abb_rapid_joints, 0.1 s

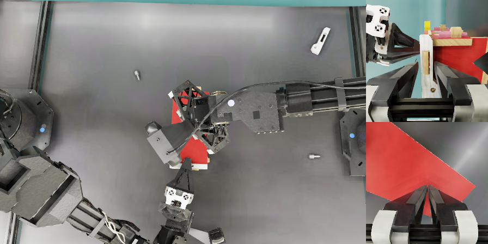R joints 3 18 2 -11 57 -30, 12 12 106, 15 22 -96, 77 59 26, 0. L joints -37 50 -8 75 106 -43, -90 16 90, 97 -26 0, 0 1 -100, 21. Camera -173 14 812, 25 2 -97, 3 -100 -1
T_ROB_R: MoveAbsJ [2.9,18.0,2.5,-11.1,57.4,-30.4], vmax, fine, tool0;
T_ROB_R: g_MoveTo 0.0;
T_ROB_L: MoveAbsJ [-36.7,50.0,-8.5,75.2,105.8,-43.3], vmax, fine, tool0;
T_ROB_L: g_MoveTo 21.3;

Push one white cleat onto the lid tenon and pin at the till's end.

T_ROB_R: MoveAbsJ [2.8,17.1,0.1,-10.7,61.4,-31.5], vmax, fine, tool0;
T_ROB_R: g_MoveTo 35.0;
T_ROB_L: MoveAbsJ [-37.1,50.2,-8.9,74.9,106.1,-43.2], vmax, fine, tool0;
T_ROB_L: g_MoveTo 37.2;
